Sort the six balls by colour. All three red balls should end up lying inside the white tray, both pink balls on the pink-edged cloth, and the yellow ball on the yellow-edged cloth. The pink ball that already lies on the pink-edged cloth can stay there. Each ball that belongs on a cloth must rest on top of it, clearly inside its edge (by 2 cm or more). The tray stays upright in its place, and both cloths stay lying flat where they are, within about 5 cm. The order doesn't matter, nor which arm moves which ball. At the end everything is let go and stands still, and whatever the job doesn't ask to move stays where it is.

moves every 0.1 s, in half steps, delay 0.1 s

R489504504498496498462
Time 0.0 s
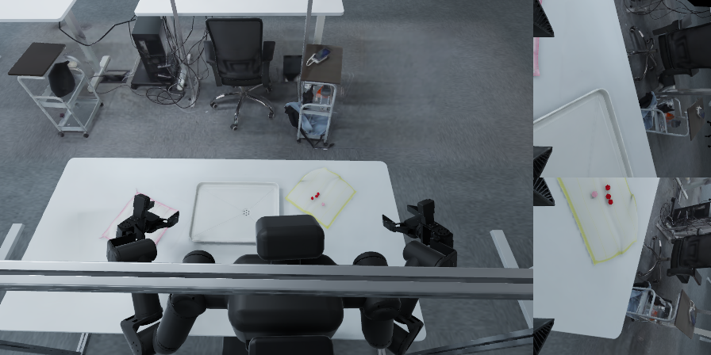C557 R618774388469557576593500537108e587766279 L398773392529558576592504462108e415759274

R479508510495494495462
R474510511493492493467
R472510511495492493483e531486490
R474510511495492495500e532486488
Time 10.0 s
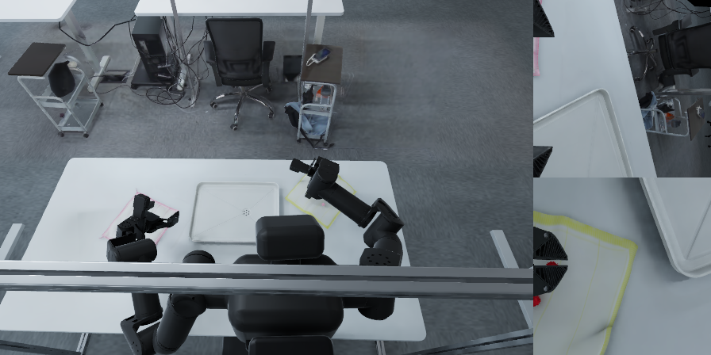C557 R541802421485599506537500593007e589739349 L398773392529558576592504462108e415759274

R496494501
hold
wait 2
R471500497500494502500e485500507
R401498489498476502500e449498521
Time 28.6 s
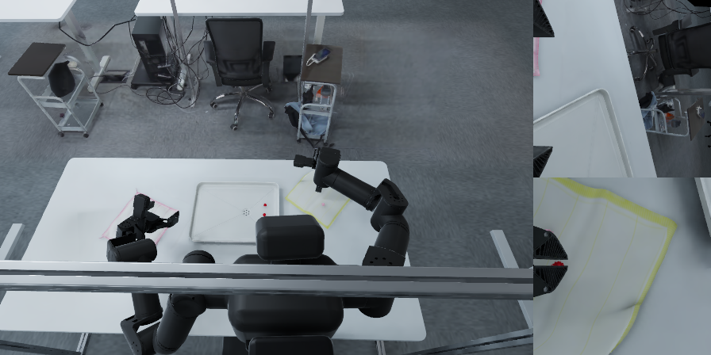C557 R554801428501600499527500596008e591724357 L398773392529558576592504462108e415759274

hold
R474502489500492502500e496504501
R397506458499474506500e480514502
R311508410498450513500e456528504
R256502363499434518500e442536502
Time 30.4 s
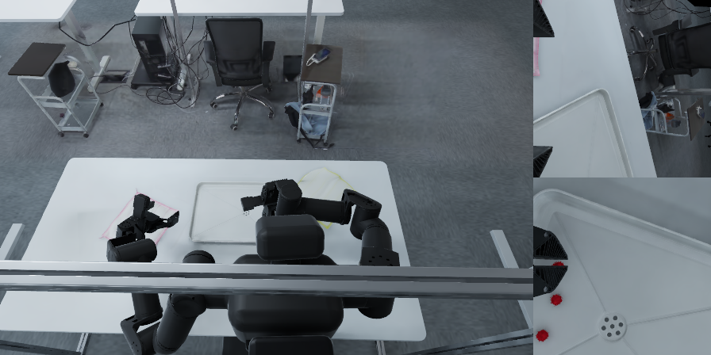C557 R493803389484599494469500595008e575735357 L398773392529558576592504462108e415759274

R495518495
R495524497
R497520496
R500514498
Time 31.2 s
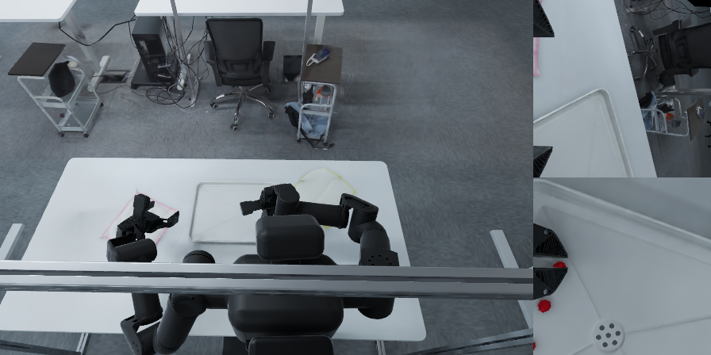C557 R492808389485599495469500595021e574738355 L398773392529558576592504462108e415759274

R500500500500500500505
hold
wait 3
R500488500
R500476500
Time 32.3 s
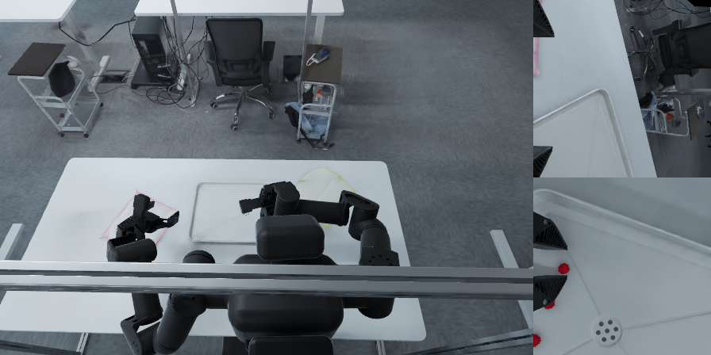C557 R492802388485599494469501595037e575735357 L398773392529558576592504462108e415759274

R505468505500500500505
R505470505
R505476505
R503486504
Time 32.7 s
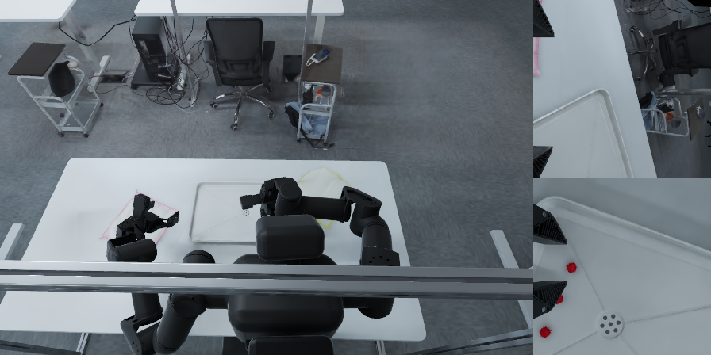C557 R493796389485599494469501595041e575732358 L398773392529558576592504462108e415759274

R502496502
hold
hold
R500498500e502502498
R491494497499502506500e503506495
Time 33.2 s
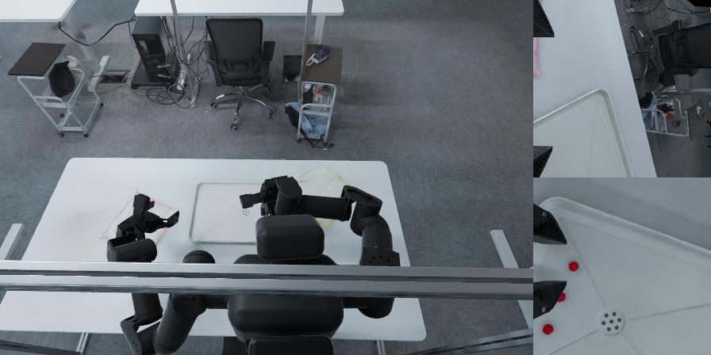C557 R493795389485599495469501595041e576732358 L398773392529558576592504462108e415759274

R481488493496504511500e503514491
R474480492495504515500e502520487
R468474492494506521500e503526483
R464468492492508526500e504532479
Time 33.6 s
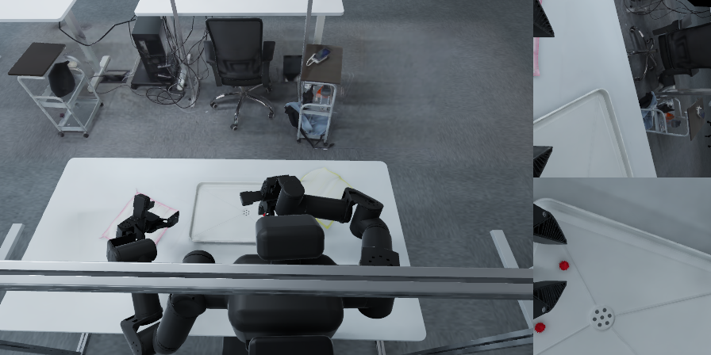C557 R488792388474596492472500596041e576736356 L398773392529558576592504462108e415759274

R465464496491510528500e506536475
R468458502490512532500e507540470
R475452509490516534500e508544464
R487448519490520536500e509546458
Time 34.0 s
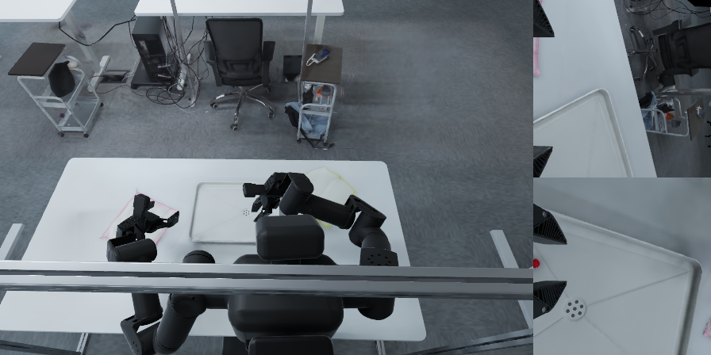C557 R482783389453588489480501598041e577743350 L398773392529558576592504462108e415759274

R499448527490522536500e512548453
R517450538490526536500e513548447
R536454544490530536500e516548442
R556460551492534536500e517548436
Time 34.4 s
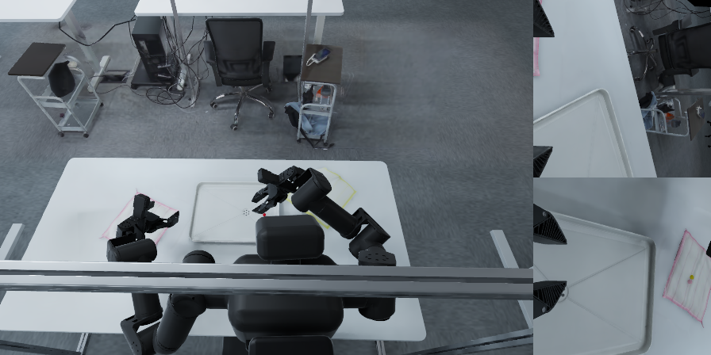C557 R484773395430572494496504600041e580752340 L398773392529558576592504462108e415759274

R579468557494538534500e520544429
R600478557493540530500e519542425
R621490553494542525500e520538421
R639500548496544521500e522534417
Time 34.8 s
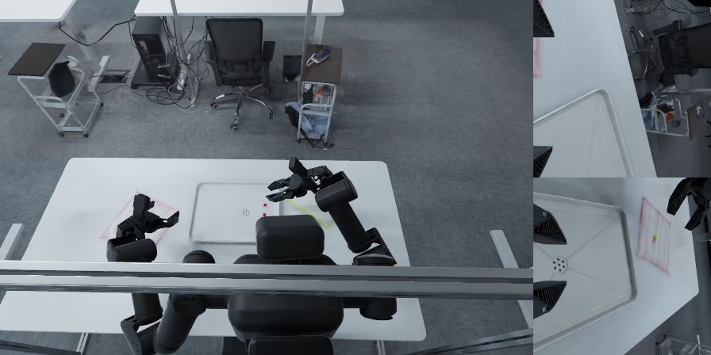C557 R502767407417555513522510597041e584760326 L398773392529558576592504462108e415759274

R657512539497546517500e521528413
R670520528498546513500e522524411
R681526514497548509500e522518409
R687528501497546505500e520512409
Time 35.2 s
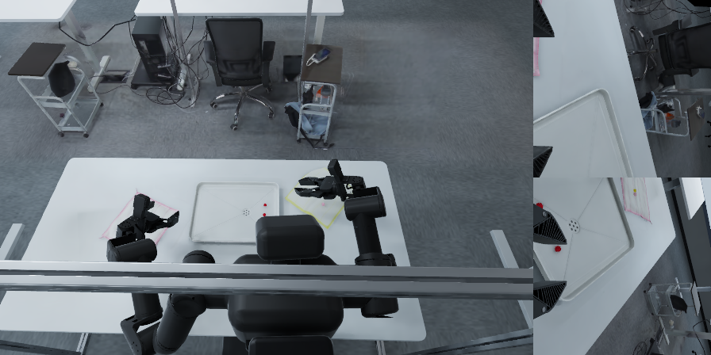C557 R535769413421547539551515585041e588765309 L398773392529558576592504462108e415759274

R688530484498544498500e521506411
R686528471499544494500e519500411
R680522459499542492500e517496414
R672518449498538490500e516490420
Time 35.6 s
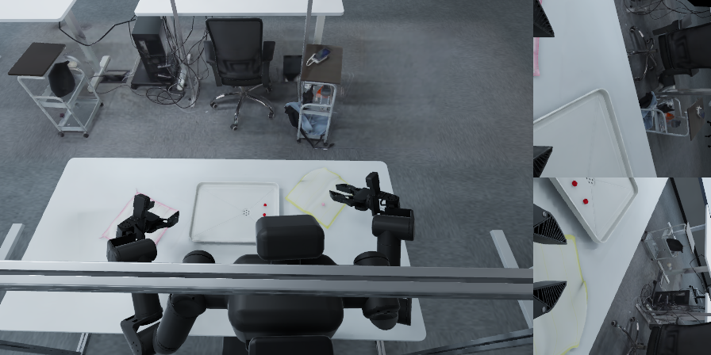C557 R572774409437548561574514566041e591765292 L398773392529558576592504462108e415759274

R660512443498534488500e515488426
R646508441498530486500e513484435
R628502442498526486500e512484441
R610498446498522486500e511484447
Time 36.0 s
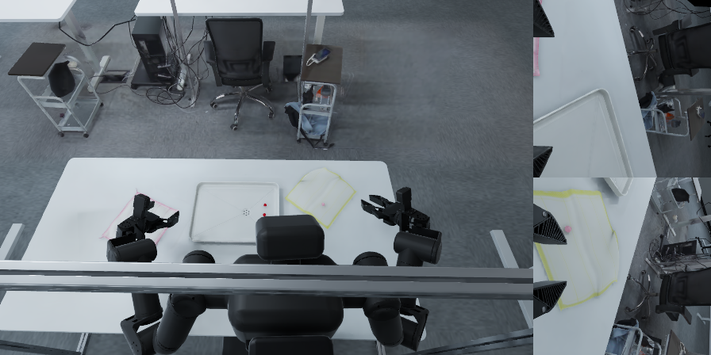C557 R602775398456553572587507548041e594763279 L398773392529558576592504462108e415759274

R593494451498520486500e508484456
R572492459498516490500e506486464
R549494469499510492500e503490473
R529498481499506494500e501494484
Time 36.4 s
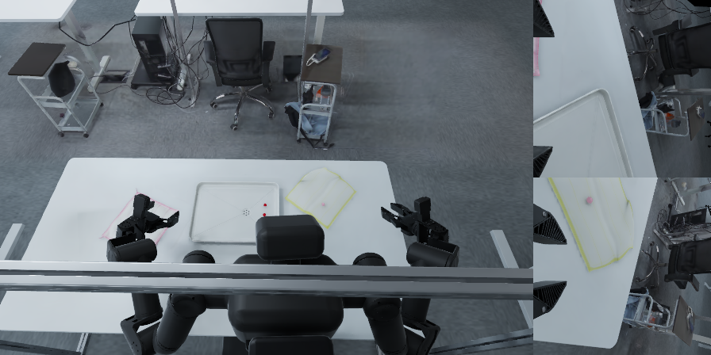C557 R617774389468557576592502538041e595760272 L398773392529558576592504462108e415759274

R513498492e501498494
R504500497
hold
hold
